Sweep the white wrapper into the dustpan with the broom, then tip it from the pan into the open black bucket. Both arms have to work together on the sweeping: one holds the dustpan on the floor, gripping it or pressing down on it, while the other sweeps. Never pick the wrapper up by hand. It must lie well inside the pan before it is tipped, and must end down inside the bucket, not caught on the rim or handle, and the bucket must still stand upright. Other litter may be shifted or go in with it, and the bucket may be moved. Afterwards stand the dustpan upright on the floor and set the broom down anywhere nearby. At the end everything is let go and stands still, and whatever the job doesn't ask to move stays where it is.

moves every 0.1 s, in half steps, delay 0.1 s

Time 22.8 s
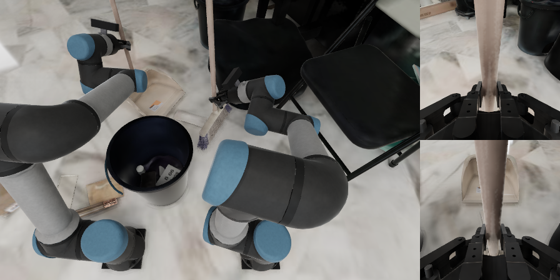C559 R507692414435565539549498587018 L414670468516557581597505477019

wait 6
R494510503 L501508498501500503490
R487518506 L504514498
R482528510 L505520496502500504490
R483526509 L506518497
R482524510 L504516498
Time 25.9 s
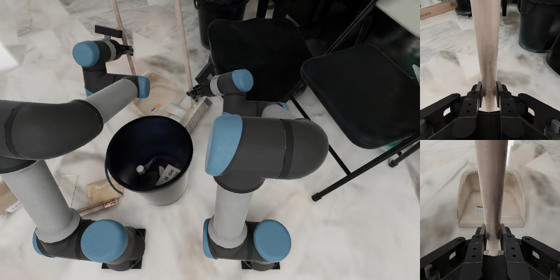C559 R482698428434564539549497587018 L415676467515556582597507477019

R473502519
R473502519499502502490
R473502519
R477500515
R477500515
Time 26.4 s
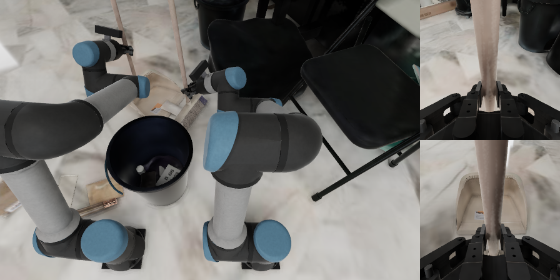C559 R477698431434564539550498587018 L415676467515556581597507477019

R476502516
R473502519502500501490
R473502519
R473502519
R477502515
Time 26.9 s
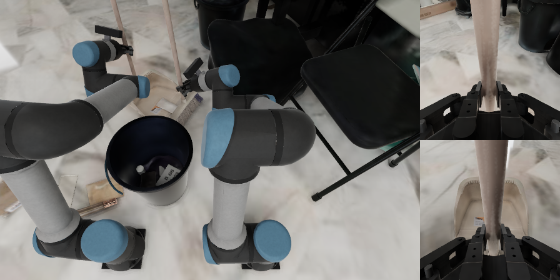C559 R470698435433563540549498587018 L415676467515556581597507477019

R478502513
R477500515
R473500519
R472502520
R471502518
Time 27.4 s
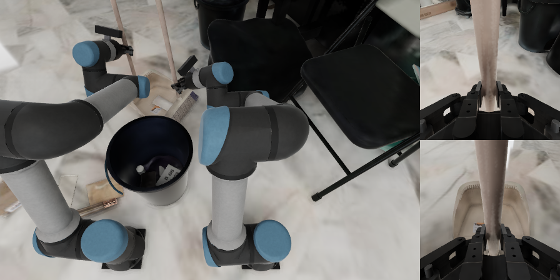C559 R465698438433563540549498587018 L415676467515556581597507477019

R479502516
R479500516502500501490
R476500516
R471498518
R471498518501500503490
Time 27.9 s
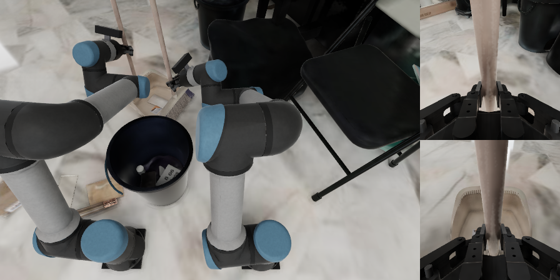C559 R460698441433562540549497587018 L415676467515556581597507477019

R473498519
R476498516
R476498516501502503490
R475500515
R471502518502500504490
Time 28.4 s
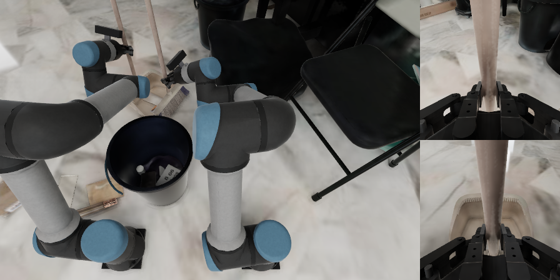C559 R453697445432560541550498587018 L415676467515556581597507477019

R474502517502500504490
R491494507
R509486496
R521480489
R524478491
